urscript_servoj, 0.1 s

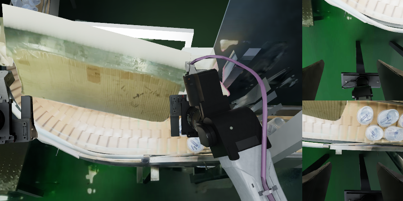R joints 14 76 88 -68 7 13, 286 -166 275, 58 2 -81, -1 -100 -3, 73. L joints 12 85 110 -87 4 11, 274 273 312, 46 2 -89, 0 -100 -2, 87. Camera 45 -46 811, 52 -4 -86, -7 -100 0
servoj([0.2473, 1.3204, 1.5446, -1.1858, 0.1298, 0.2275]) # right
rq_move(42) # right
servoj([0.2029, 1.4922, 1.9180, -1.5215, 0.0750, 0.1838]) # left
rq_move(0) # left

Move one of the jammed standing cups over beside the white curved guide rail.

servoj([0.2119, 1.1287, 1.2004, -0.8863, 0.2108, 0.2407]) # right
rq_move(44) # right
